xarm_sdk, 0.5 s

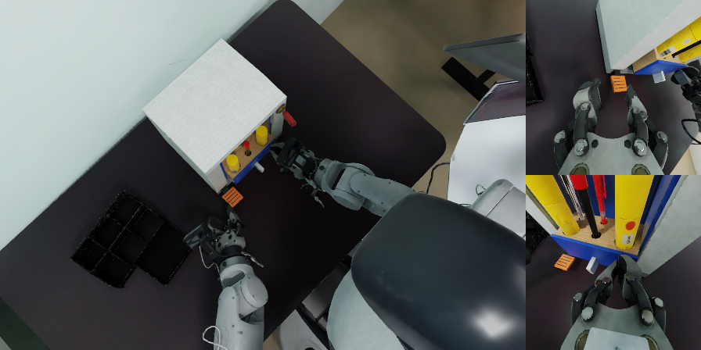R 454 -107 108, 91 26 -33, 28 -96 0, 0. L 422 107 85, 77 -43 -47, -17 -85 50, 40. Camera 253 126 1334, 14 -13 -98, -70 -71 0
right.set_servo_cartesian([453.5, -107.3, 107.6, 179.4, -70.5, 17.0])
right.set_gripper_position(0)
left.set_servo_cartesian([422.4, 106.5, 85.5, 133.2, -46.7, 26.5])
left.set_gripper_position(285)

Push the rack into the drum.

right.set_servo_cartesian([475.3, -105.7, 108.3, 179.5, -70.3, 15.1])
left.set_servo_cartesian([423.6, 108.2, 85.3, 133.1, -46.3, 27.0])
left.set_gripper_position(282)
